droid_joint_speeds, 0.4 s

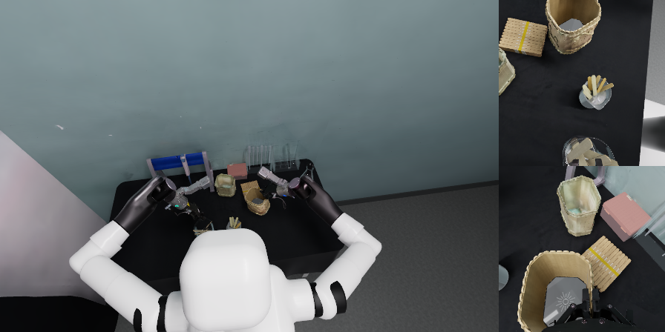R joints 55 51 -59 -90 44 40 27, 543 -132 167, 46 55 -70, 82 -56 10, 3. L joints -80 55 81 -95 -37 54 -64, 418 162 193, -1 -45 -89, -93 -32 18, 21. Camera -111 -24 1213, 62 -4 -79, -8 -100 -1

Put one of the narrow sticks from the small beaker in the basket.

[0.21, 0.04, -0.21, 0.15, -0.27, -0.29, 0.61, 1.00, 0.00, -0.37, 0.15, 0.44, -0.42, 0.10, 0.18, 0.71]
